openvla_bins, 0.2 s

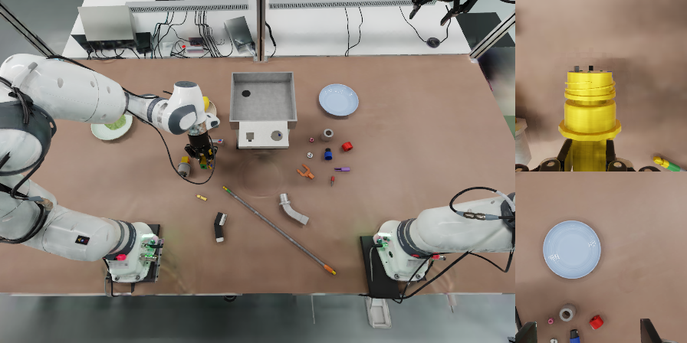R 499 -446 639, -2 30 95, 97 24 -6, 84. L -230 -41 941, -2 68 74, 100 8 -4, 27. Camera 937, -1 -35 -94

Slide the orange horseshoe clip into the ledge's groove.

128 128 128 128 128 128 254 141 134 119 157 128 126 1
